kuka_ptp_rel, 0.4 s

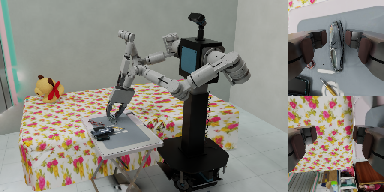R joints 160 -66 57 94 -130 128 -132, 497 -409 155, 26 -5 -97, 19 98 0, 101. L joints -140 -115 158 -55 -31 68 18, 615 -186 32, 28 -41 -87, -96 -5 -28, 60. Camera 1028 1678 881, -32 -88 -34, -94 34 0

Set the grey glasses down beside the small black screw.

R: GRIP(100.8)
L: PTP_REL {A1 -3.34, A2 -0.24, A3 -1.16, A4 -1.67, A5 -2.23, A6 3.29, A7 -0.58}
L: GRIP(58.9)
